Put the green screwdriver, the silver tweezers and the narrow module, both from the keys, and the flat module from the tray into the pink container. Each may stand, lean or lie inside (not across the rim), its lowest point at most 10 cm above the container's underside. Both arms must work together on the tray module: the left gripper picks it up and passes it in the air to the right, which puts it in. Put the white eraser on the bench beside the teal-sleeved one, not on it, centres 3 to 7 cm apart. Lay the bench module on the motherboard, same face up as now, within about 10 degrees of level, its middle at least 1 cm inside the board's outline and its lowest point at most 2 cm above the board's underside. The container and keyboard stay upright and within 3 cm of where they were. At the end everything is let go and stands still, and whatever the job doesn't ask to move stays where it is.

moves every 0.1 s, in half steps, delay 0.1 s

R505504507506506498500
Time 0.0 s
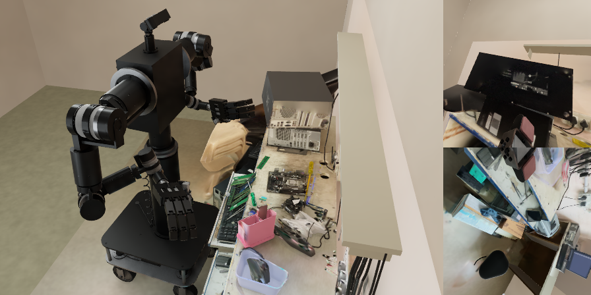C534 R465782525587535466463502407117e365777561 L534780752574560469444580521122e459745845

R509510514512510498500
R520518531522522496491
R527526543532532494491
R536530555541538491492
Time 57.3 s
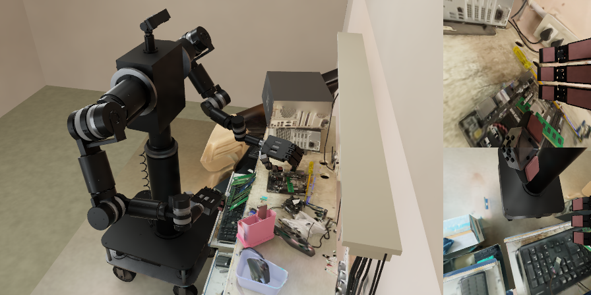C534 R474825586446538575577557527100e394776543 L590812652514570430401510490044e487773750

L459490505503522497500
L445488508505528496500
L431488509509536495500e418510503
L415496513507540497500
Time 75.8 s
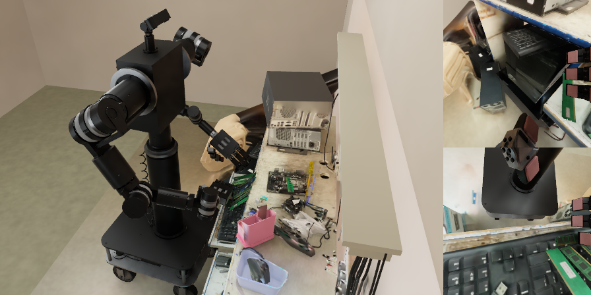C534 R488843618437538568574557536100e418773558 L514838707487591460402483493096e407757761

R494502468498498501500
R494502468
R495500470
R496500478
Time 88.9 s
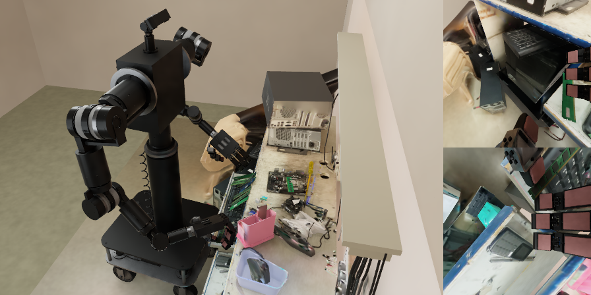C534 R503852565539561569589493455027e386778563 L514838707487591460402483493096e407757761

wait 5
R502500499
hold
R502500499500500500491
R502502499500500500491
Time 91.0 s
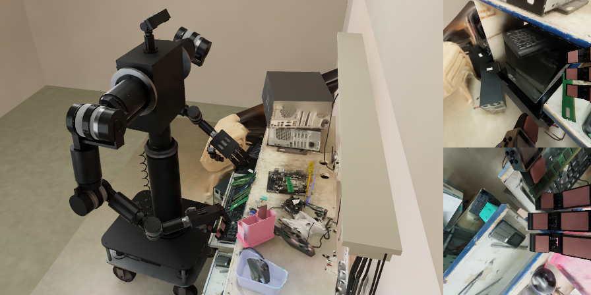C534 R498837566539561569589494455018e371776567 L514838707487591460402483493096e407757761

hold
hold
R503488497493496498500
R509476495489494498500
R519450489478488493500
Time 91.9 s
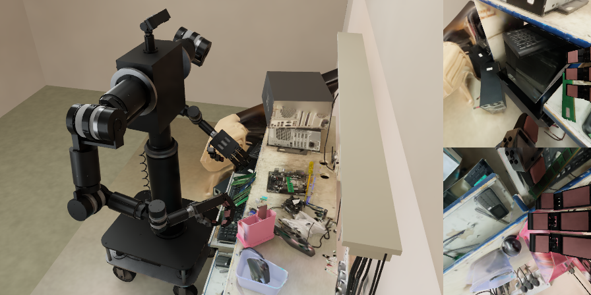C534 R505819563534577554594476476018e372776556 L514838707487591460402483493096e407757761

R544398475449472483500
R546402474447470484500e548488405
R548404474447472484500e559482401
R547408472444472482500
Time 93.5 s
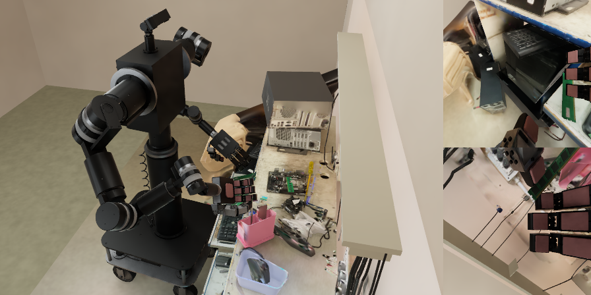C534 R536773546560576473556485581018e413758510 L514838707487591460402483493097e407757761

R496564501500496504500
R496556501
R498548501e492502496
R498538501499498503500e494500496
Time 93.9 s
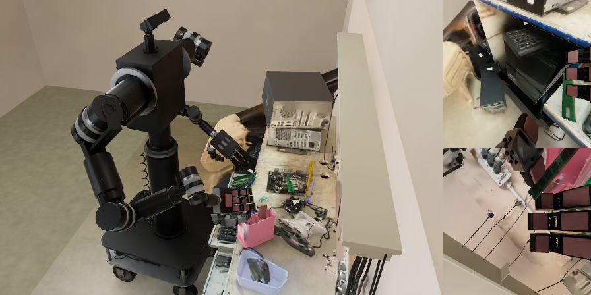C534 R536786546559576474554486583018e411760512 L514838707487591460402483493097e407757761

R497528499
R500516500
R500510500
R500504500
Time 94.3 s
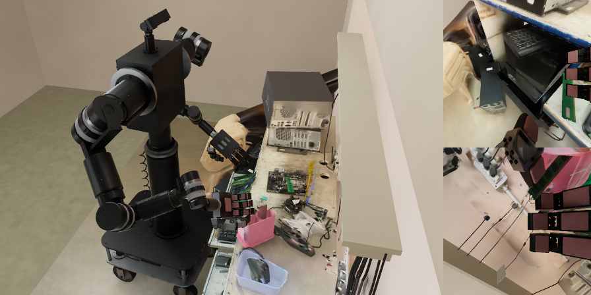C534 R535791546558577474553488584018e410760512 L514838707487591460402483493097e407757761

hold
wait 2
R500504500
R500506500
R500504500500500500507
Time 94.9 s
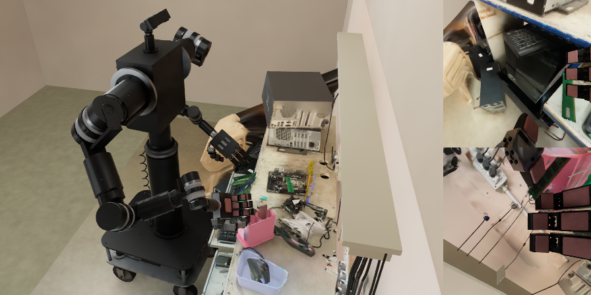C534 R535791546558577474553488584018e410760512 L514838707487591460402483493097e407757761

R500504500500500500507
R497504499500500500510
R497502499500500500509
R499498498
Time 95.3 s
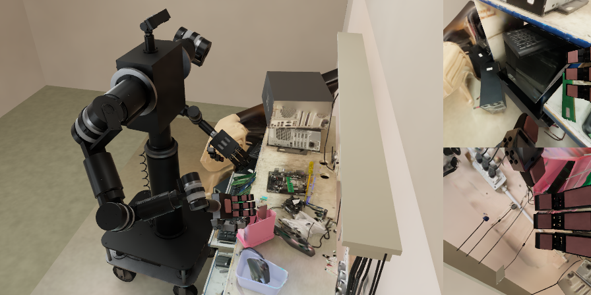C534 R535792546559577474553488584033e410760512 L514838707487591460402483493097e407757761

R500496500
R500482500
R500466500
R494454502
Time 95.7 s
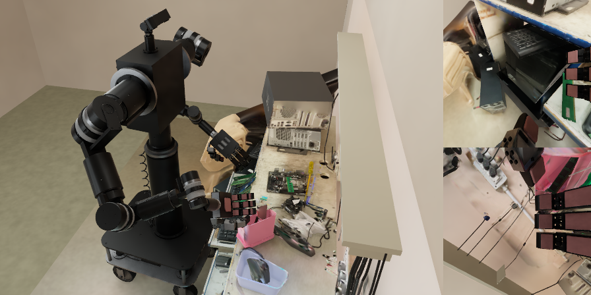C534 R535790546558577474553488584034e410760511 L514838707487591460402483493097e407757761

R488446507
R470448516500500500509
R453450524500500500509
R461466521
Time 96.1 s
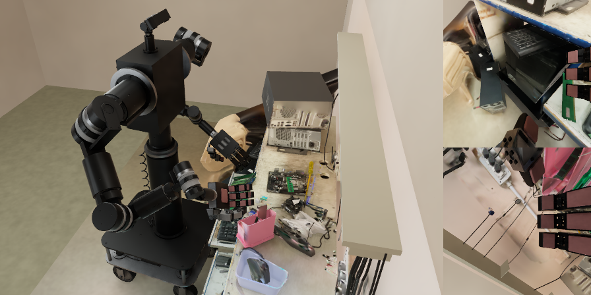C534 R530778549558577474554488583042e409759509 L514838707487591460402483493097e407757761

R473478514
R488490507
hold
Re496496491
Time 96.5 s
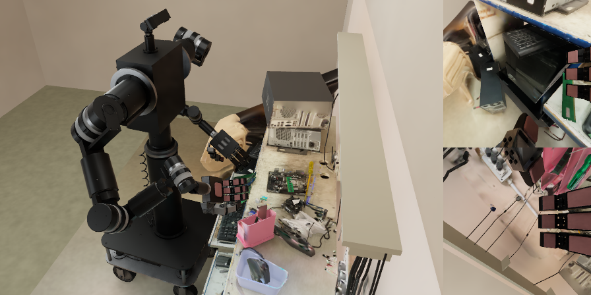C534 R525774552558577474554488584043e406759508 L514838707487591460402483493097e407757761

Re496496491
hold
hold
hold
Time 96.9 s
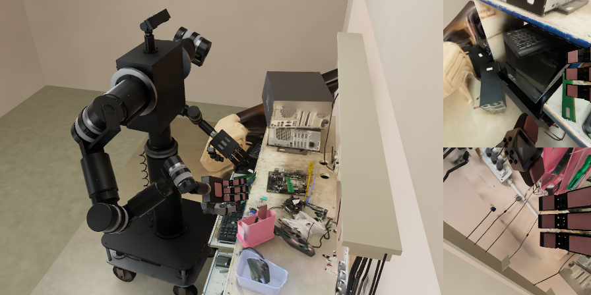C534 R525774552558577474554488584043e406758507 L514838707487591460402483493097e407757761

hold
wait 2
L503506497
L506514493
L508524493
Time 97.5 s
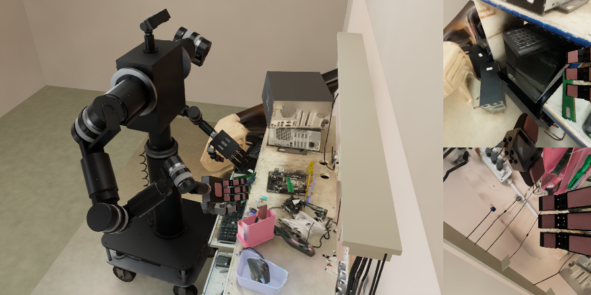C534 R525774552558577474554488584043e406758507 L515839707487591460402483493097e408757761

L510532492
L507526497
L508520504
L503516501501494502500
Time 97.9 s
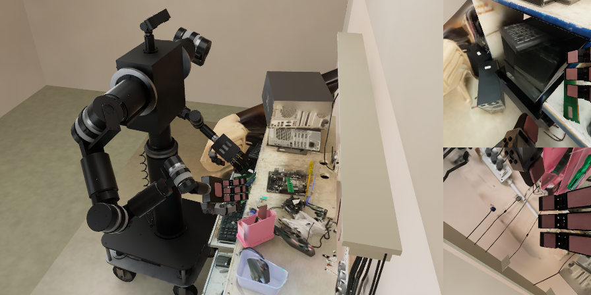C534 R525774552558577474554488584043e406758507 L516844706487591460402483493096e411760761

L497510499501486502500
L490504491500476500500
L483502483500470500500
L480502480499468503500
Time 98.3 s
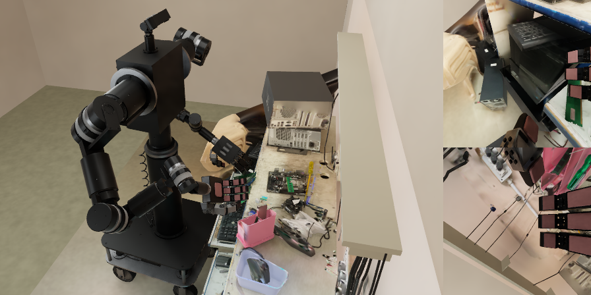C534 R525774552558577474554488584043e406758507 L516846705493591460404483479096e410757752

L482502481498470501500
L484502480500470500500
L486502480501470502500
L486500475498470501500
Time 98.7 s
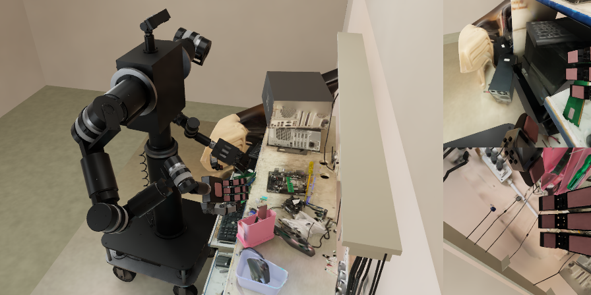C534 R525774552558577474554488584043e406758507 L513846702502591460410484459097e409750739

L488500473496468500500
L489502472498468501500
L491502471500468500500
L496500472497470499500
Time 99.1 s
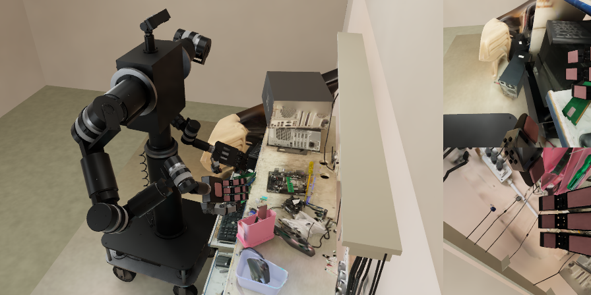C534 R525774552558577474554488584043e406758507 L509847697513591461426483435097e415754736

L498500473500474500500
L500498478500482500500
L503498484499488498500
L500500494500494500500
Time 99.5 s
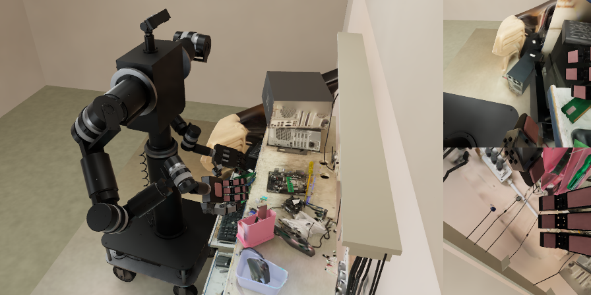C534 R525774552558577474554488584043e406758507 L508847692520591464439483423097e424759733

hold
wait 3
L502500499
L506500498
L509500495
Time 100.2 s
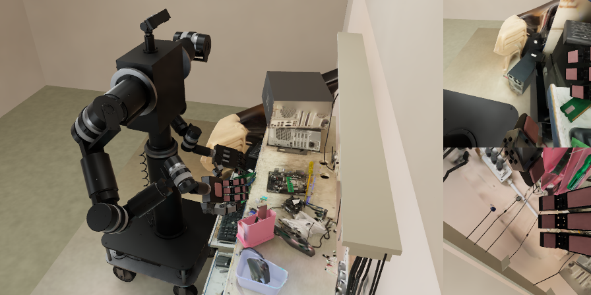C534 R525774552558577474554488584043e406758507 L509847692520591464440483422096e426760732

L511498489500502500500e525522516
L511496489e526526522
L512492491499504498500
L500500500500500500500
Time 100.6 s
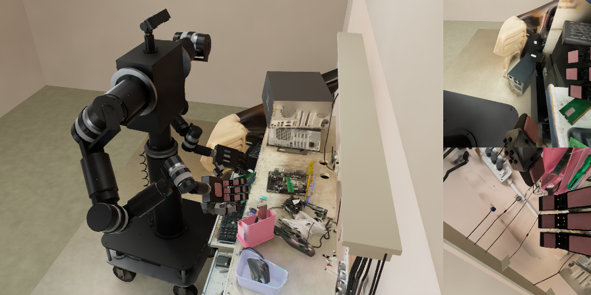C534 R525774552558577474554488584043e406758507 L510846691519591465439483422096e428762734

L500500500500500500500
L506498493
L503498497
hold
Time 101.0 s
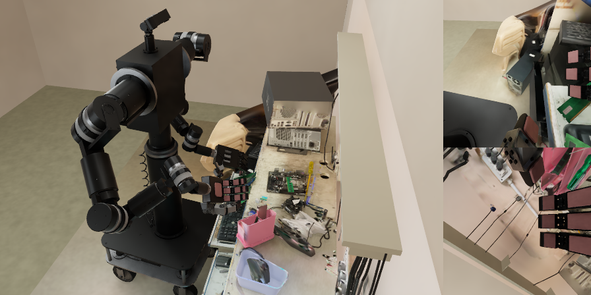C534 R525774552558577474554488584043e406758507 L510846690519591464439483423096e428762733

hold
L499492498
L499486498
L511484496499508492500
L522484492500516483500e516534548
